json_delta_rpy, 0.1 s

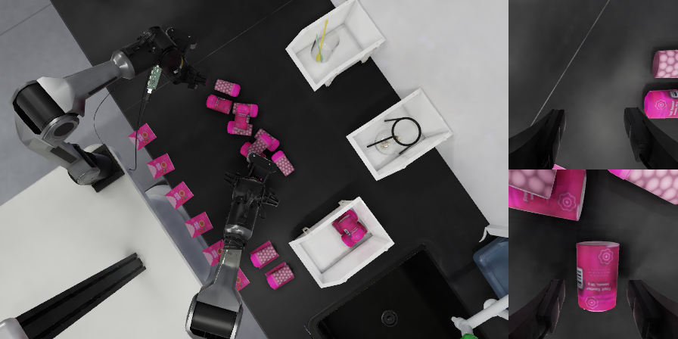R 338 -12 33, 6 3 -100, 49 -87 0, 56. L 352 348 77, 2 4 -100, 56 -83 -2, 51. Camera 336 -26 935, 4 6 -100, 82 -57 0

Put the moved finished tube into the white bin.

{"right": {"position": {"x": 0.0, "y": -0.1, "z": -3.2}, "grip": 0.56}, "left": {"grip": 0.53}}
